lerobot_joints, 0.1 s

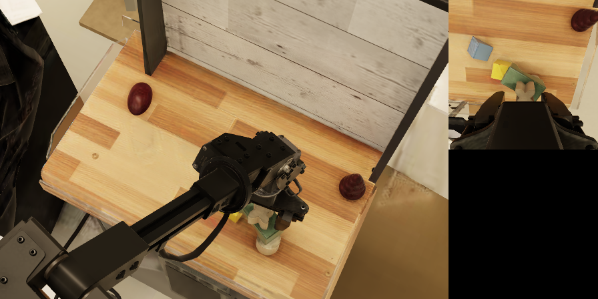R joints -16 -1 37 1 56 -22, 235 -64 93, -3 0 -100, 10 -99 0, 44. Camera 6 -139 864, 33 17 -93, 47 -88 0
{"j1.pos": -15.8, "j2.pos": -1.0, "j3.pos": 37.0, "j4.pos": 0.9, "j5.pos": 56.0, "j6.pos": -22.3, "grip.pos": 85}

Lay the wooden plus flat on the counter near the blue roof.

{"j1.pos": -16.5, "j2.pos": 1.0, "j3.pos": 37.6, "j4.pos": 1.3, "j5.pos": 53.6, "j6.pos": -22.8, "grip.pos": 84}
